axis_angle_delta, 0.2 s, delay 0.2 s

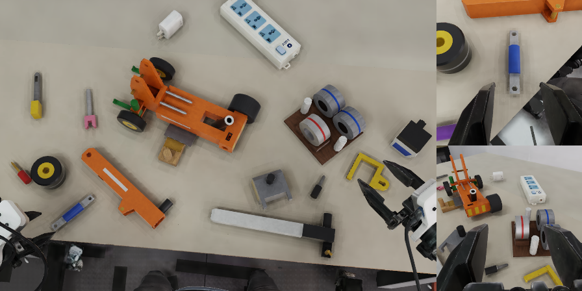R 305 -215 160, 68 71 -20, 72 -69 0, 48. L 165 310 57, 54 -46 -71, -65 -76 1, 39. Camera 60 -6 935, 32 5 -95, 15 -99 0

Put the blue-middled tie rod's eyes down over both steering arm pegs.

right position: 0.0 0.0 0.0; gripper: 4.8
left position: 0.9 -0.6 -1.6; rotation: 0.86 0.18 0.49 0.7; gripper: 4.0
